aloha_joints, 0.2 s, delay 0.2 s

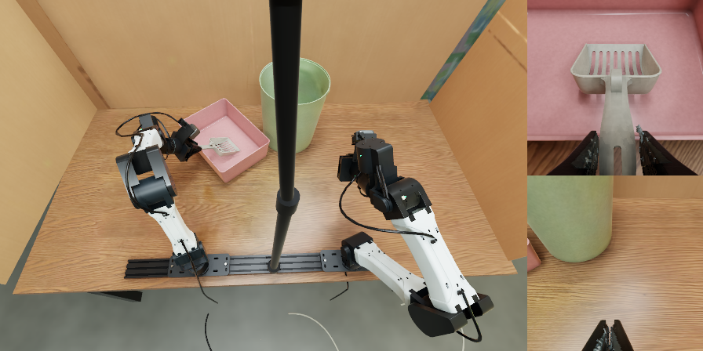R joints 23 40 60 -56 17 14, 222 -211 310, 82 0 -57, 0 -100 -1, 0. L joints 20 108 76 -40 46 66, 419 282 122, 46 -60 -66, -80 -61 0, 21. Camera -189 48 909, 51 -2 -86, -3 -100 0
[0.357, 1.887, 1.330, -0.697, 0.799, 1.148, 0.23, 0.400, 0.701, 1.049, -0.979, 0.298, 0.250, 0.00]

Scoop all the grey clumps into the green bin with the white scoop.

[0.359, 1.887, 1.329, -0.703, 0.803, 1.151, 0.58, 0.400, 0.709, 1.049, -0.978, 0.297, 0.250, 0.00]
